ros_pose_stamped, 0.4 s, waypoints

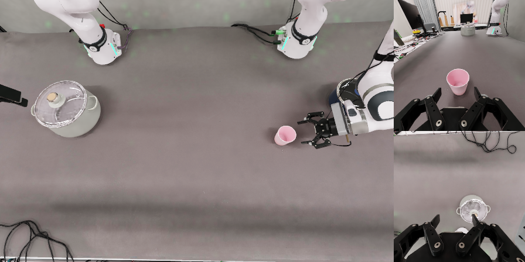R 537 -504 451, -15 4 -99, 0 -100 -5, 89. L 508 436 90, 0 -83 -56, -100 0 -1, 88. Camera 802 32 935, -35 -4 -94, 0 100 -4
right_pose: {position: {x: 0.5366, y: -0.5037, z: 0.4505}, orientation: {x: -0.997, y: -0.003, z: 0.076, w: 0.023}}
right_gripper: {position: 0.0886}
left_pose: {position: {x: 0.5084, y: 0.4358, z: 0.0902}, orientation: {x: 0.623, y: -0.626, z: 0.333, w: 0.330}}
left_gripper: {position: 0.0883}

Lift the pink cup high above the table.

left_pose: {position: {x: 0.5107, y: 0.3874, z: 0.0425}, orientation: {x: 0.622, y: -0.629, z: 0.328, w: 0.332}}
